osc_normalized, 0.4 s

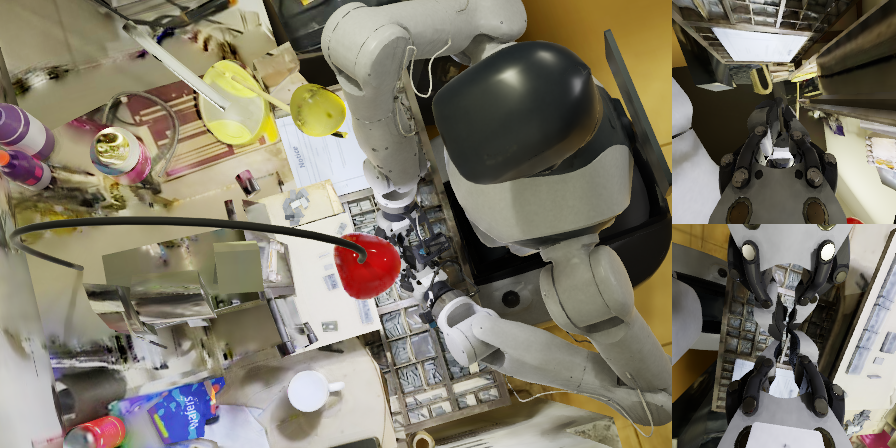R 228 43 108, 7 49 -87, 96 20 19, 11. L 225 68 103, 27 -81 -52, 96 20 19, 0. Camera 419 219 1805, -5 -15 -99, -95 32 0

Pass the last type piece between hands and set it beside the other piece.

[0.004, 0.001, 0.001, 0.008, 0.011, 0.000, 1.00, -0.002, 0.003, -0.005, 0.005, 0.002, -0.002, 1.00]
